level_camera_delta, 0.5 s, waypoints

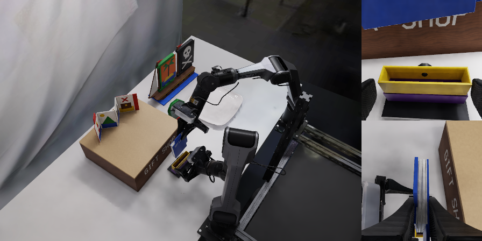R 2 935 654, -40 78 -48, -77 0 64, 13. L 18 1104 638, -71 49 50, 60 5 80, 99. Camera 1158, 0 79 61, 100 0 0

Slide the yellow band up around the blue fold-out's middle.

R500500500500500500487 L494501502501500499501
